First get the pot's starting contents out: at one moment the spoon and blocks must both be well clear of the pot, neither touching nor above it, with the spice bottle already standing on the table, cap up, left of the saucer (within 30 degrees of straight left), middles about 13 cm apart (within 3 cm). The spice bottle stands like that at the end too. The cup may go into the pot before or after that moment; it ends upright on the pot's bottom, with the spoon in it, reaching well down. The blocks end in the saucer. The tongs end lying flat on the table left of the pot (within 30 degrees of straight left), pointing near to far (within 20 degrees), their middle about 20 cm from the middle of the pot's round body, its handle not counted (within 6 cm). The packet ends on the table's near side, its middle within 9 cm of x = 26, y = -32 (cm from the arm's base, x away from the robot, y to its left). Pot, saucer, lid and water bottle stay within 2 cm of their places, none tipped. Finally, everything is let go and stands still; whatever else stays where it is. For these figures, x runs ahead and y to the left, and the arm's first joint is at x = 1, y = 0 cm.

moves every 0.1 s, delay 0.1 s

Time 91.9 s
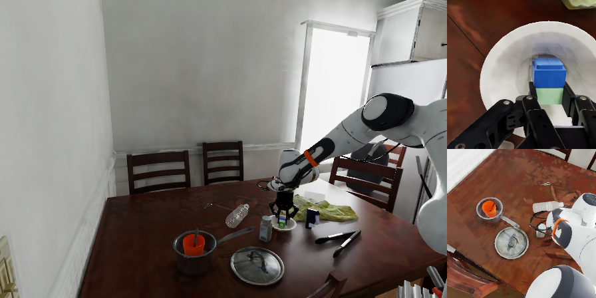C512 R574646494500600500595500470035e624514409

R497504499500500500510
R497503499
R498501500
R499498500
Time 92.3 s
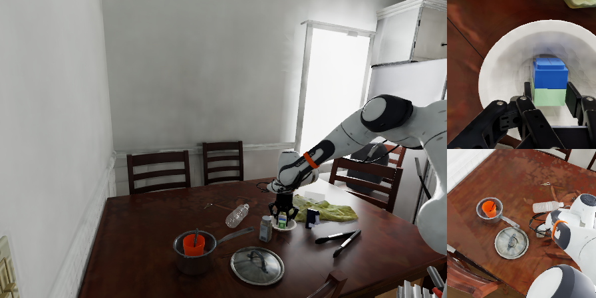C512 R573648494501600500595499470041e624515410

R500497500
R500498500
R501498499
R502499499
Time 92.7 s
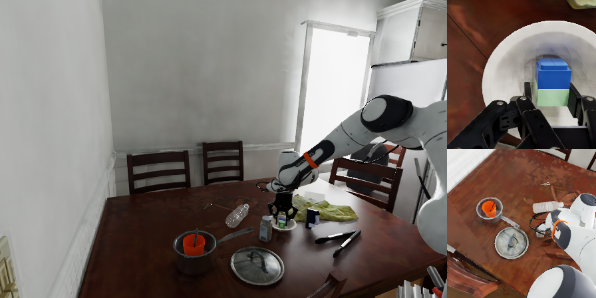C512 R573647494500600500595500470041e625515410

R502500498
R501500498
R501500498
R500500497
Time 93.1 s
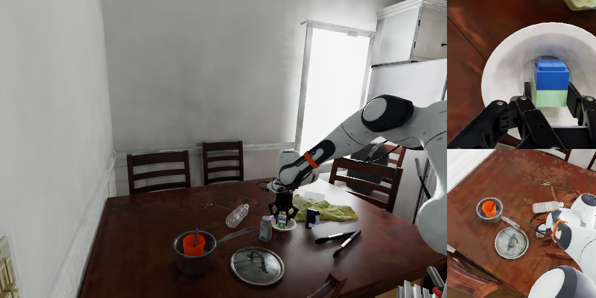C512 R573647494500600500595500470041e625515410

R500500498
R501500498
R501500498
R501500498
R501500498
R501500498
R501500498
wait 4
R501494500
R501489500
R501478500
R501467500
R506459500500503500500
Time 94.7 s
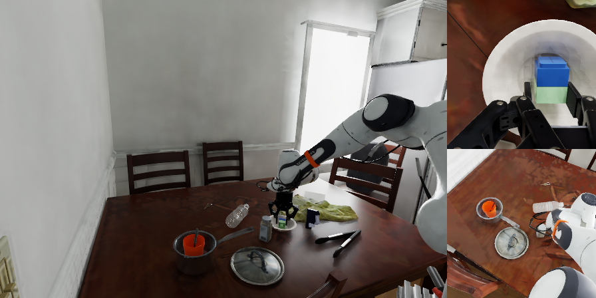C512 R573643494500600500596500470041e626512408

R511455498500507500500
R520455495499513500500
R527457493499518500500
R532460492499523500521
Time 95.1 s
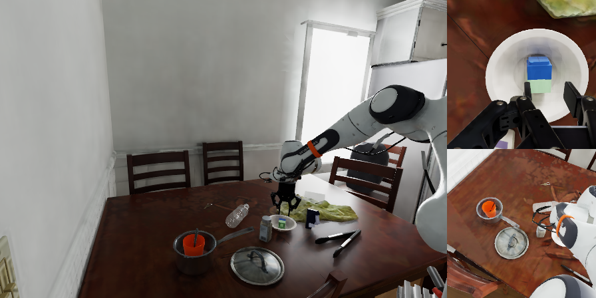C512 R578632496500600500593500463041e628507405

R535463492499526501521
R537466491499528501532
R538467491499528501522
R537471492500528500522
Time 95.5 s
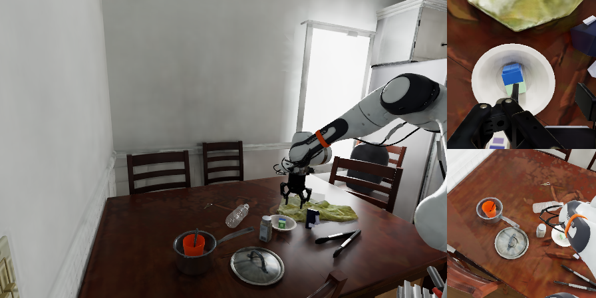C512 R589623496500600500582500442074e631500399

R533475492500526500512
R528479493500523500509
R523485493500521500500
R520488494500518500500
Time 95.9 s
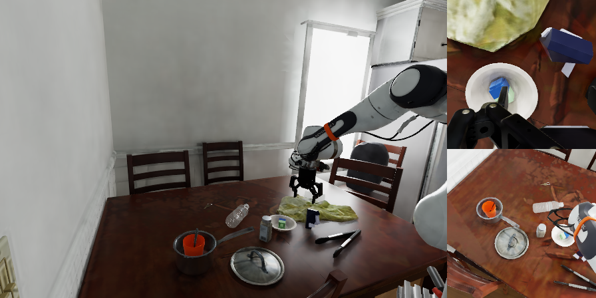C512 R600617495500600500566500425086e633495395

R516491495500516500500
R513492496500514501500
R511492497500512501500
R510492497500511501500
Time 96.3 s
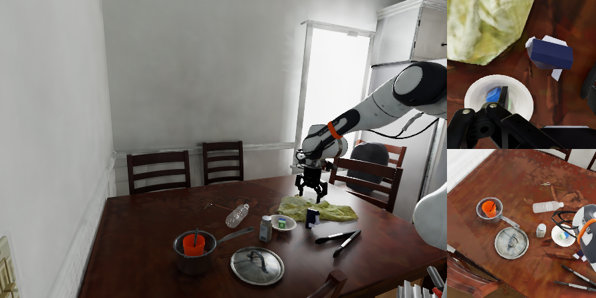C512 R604616495501600499559499419086e633494393

R508493498500510501500
R507493497500510501500
R508493497500510501500
R506493497500508501500
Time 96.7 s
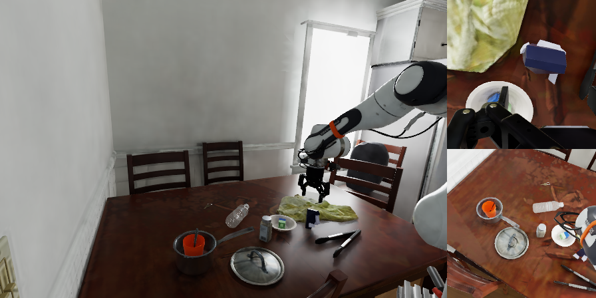C512 R606616495500600499554499416086e634494393

R504494498501507501500
R501494498501505500500
R500494498501505500500
R499494498501505501500
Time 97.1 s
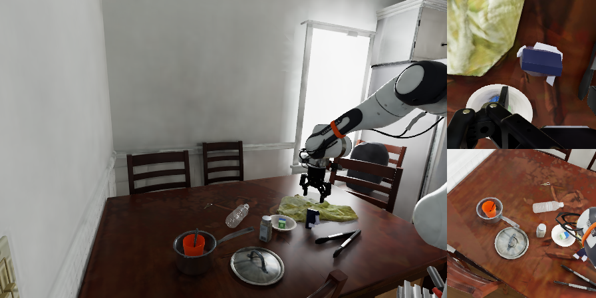C512 R607616494500600499553499415086e634493392

R499494499501504501500
R499495499501503500500
R499496500
R499498501
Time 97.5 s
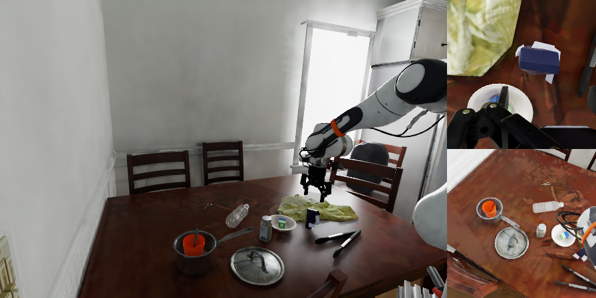C512 R607614494500600499550499413086e633492392

hold
R499502502
R500502502
R500502501
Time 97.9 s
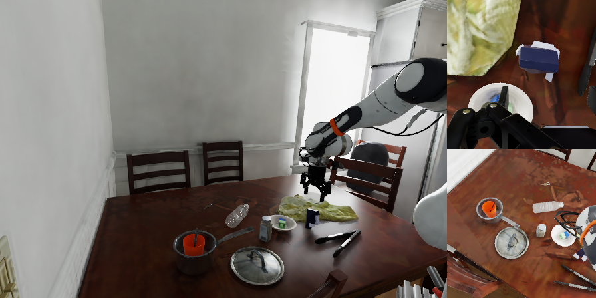C512 R607614494500600500549499413086e632492391

R500502501
R499501501
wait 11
R500505504
R501510507500501501500
R504521509500502501500
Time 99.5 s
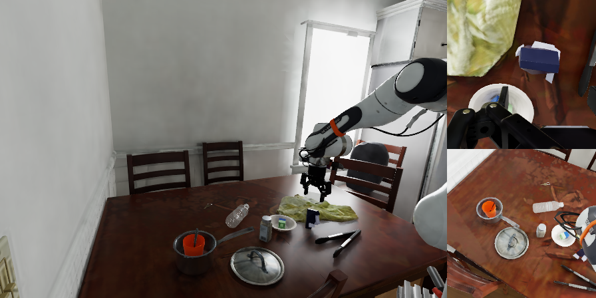C512 R607615494500600500549500413086e633493392

R508530511500503500500
R511535510500504500500
R511537510500504499500
R509533509500503498500
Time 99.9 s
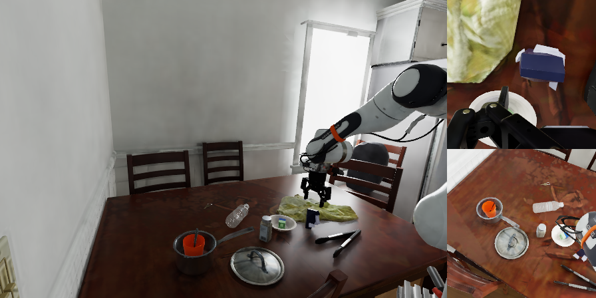C512 R609624495497600499547501412086e634496395

R506530508500502497500
R504525507501501497500
R503522506501500497500
R504515505
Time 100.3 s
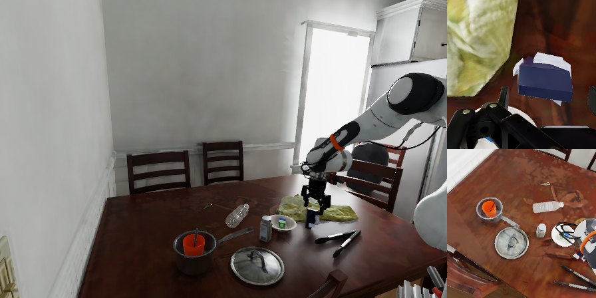C512 R609632495497600499546500411086e635500399

R505510504
R506505504501500497500
R506502505501501497500
R506501505501501497460
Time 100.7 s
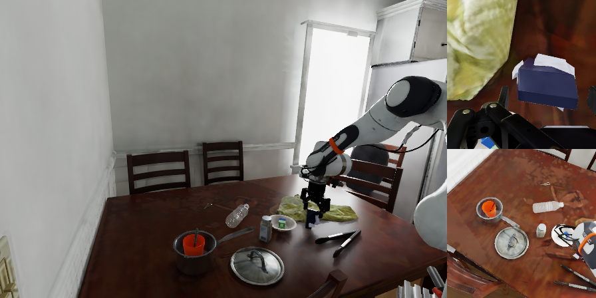C512 R609634494497600499546500411086e635501400

R506501505501500497460
R505501505501500497460
R505501504501500497460
R504501504501500498460
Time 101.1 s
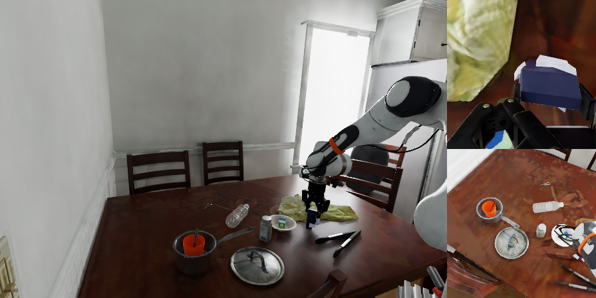C512 R609634495499600499546500411049e635501400

R503500503500500498460
R502501502500500499460
R501501501500500500460
R500500500500500500460
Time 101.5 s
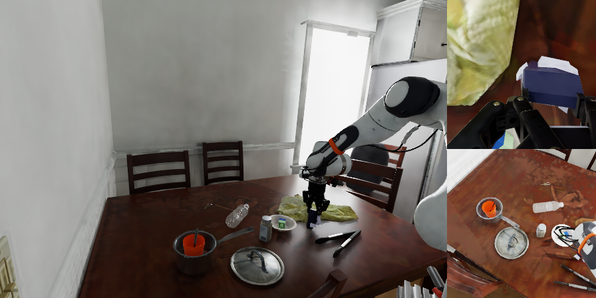C512 R610634496500600500546500411046e635501400

hold
R500497498
R500493496
R501484494
R501475492
R501464491
R501455489
R500460489
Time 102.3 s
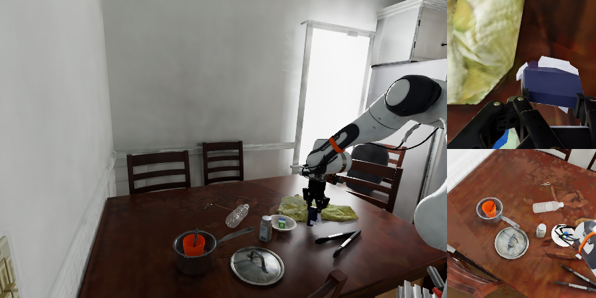C512 R611629498501600502546502411046e634499398

R499468489497500501490
R498479488497500502490
R497488487497500502490
R497491487497500503490
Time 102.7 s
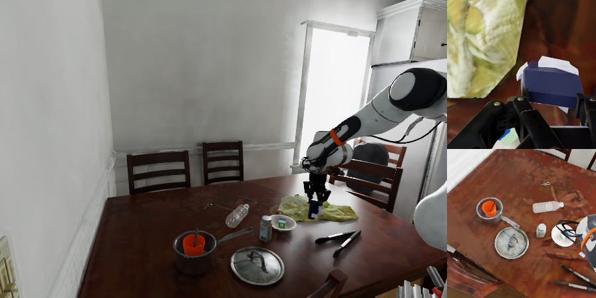C512 R611623498502600503546501411046e634496396

R497492487497500503490
R497492487497500503490
R496492487497500502490
R497493489497499502490
R499494491
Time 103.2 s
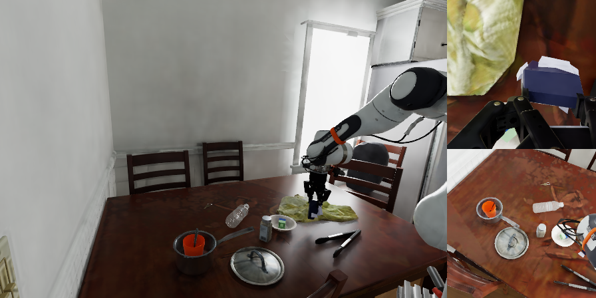C512 R610622496500600501545500411046e634496395

R500496493
R501499496
R501500498
hold
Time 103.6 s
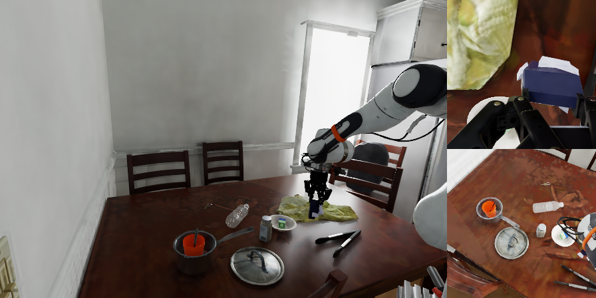C512 R610621494500600499546500411046e634495394

hold
R500501502
R500501502
R500501502
R500501502
R500501502
R500501502
R500501502
R500501502
R500501502
R500501502
R500501502
R500501502
R501499497
R503498491
R508495477
R513492464
R515488455
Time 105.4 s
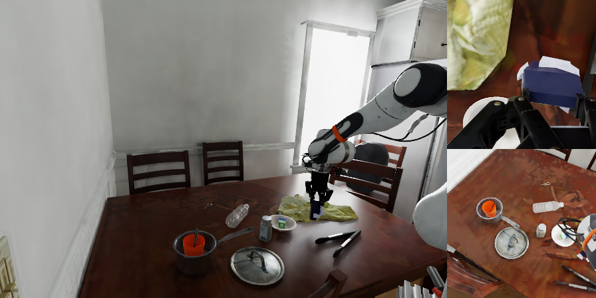C512 R613621490499600498545499411045e634492391

R517487448
R517488445
R517490443
R517493443
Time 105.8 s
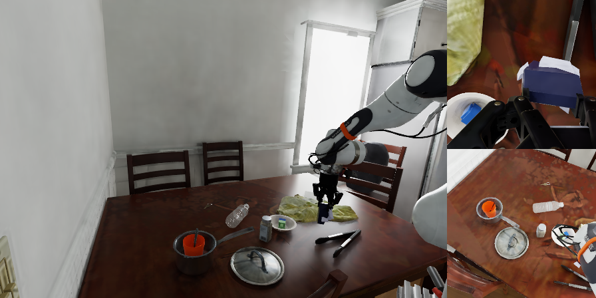C512 R617619479498600498545499411045e634486383

R518495443
R518496444502499498490
R518498444502499498490
R518499444502500498490
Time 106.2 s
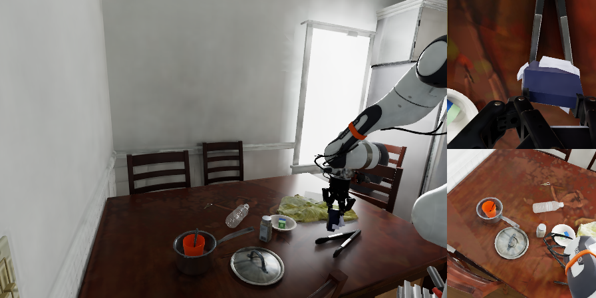C512 R622619463497600498546499411045e631480372

R518499445502500497490
R519502446502500497490
R519503447503499497490
R519505448503499497490
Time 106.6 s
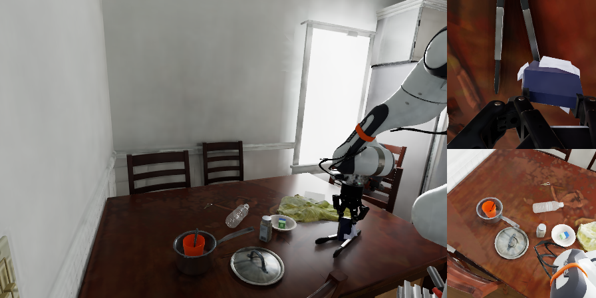C512 R627622449497600498545499411045e627476364

R518508452502499497490
R516510459502500497490
R512508470502500497490
R509510480
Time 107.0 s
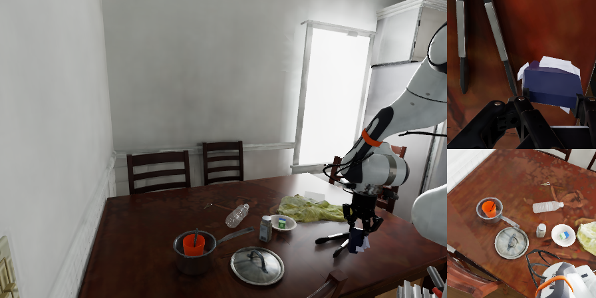C512 R630625438498600498545499411045e625474360

R506512488
R505513493
R504513495
R504513497
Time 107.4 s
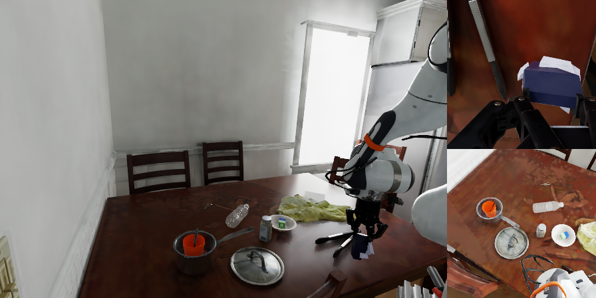C512 R631627436499600499546500411045e625475360

R503514499
R503514499
R502514500
R502511500
